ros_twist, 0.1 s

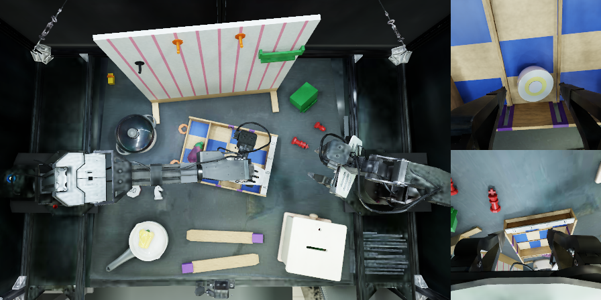R 54 -264 136, 15 55 -82, -93 37 8, 59. L 25 -37 33, 0 3 -100, -26 -96 -3, 58. Camera 15 -2 855, 11 -1 -99, 0 -100 1

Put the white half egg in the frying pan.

right_twist: {linear: {x: 0.000, y: 0.000, z: 0.000}, angular: {x: 0.00, y: 0.00, z: 0.00}}
right_gripper: {position: 0.059}
left_twist: {linear: {x: 0.000, y: 0.000, z: -0.026}, angular: {x: 0.00, y: 0.00, z: 0.00}}
left_gripper: {position: 0.058}
